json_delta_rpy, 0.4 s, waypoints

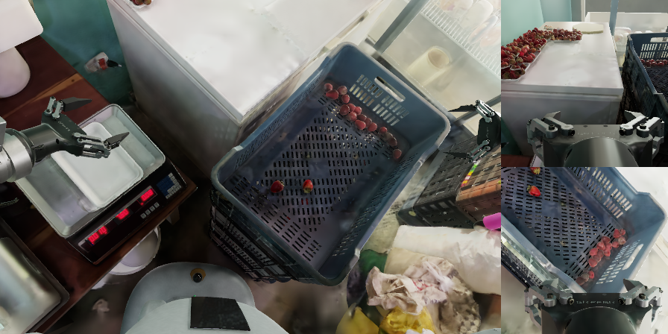R 526 -557 357, 32 39 -86, 92 7 38, 102. L 418 238 386, 69 -50 -53, -58 -82 2, 102. Camera 140 45 989, 33 -15 -93, 8 -98 19

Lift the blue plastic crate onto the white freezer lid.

{"right": {"position": {"x": -16.9, "y": 34.0, "z": 14.0}, "rotation": {"roll": -24.1, "pitch": 8.3, "yaw": 9.2}}, "left": {"position": {"x": 33.3, "y": -130.2, "z": -41.3}, "rotation": {"roll": 1.9, "pitch": 5.4, "yaw": -0.8}}}
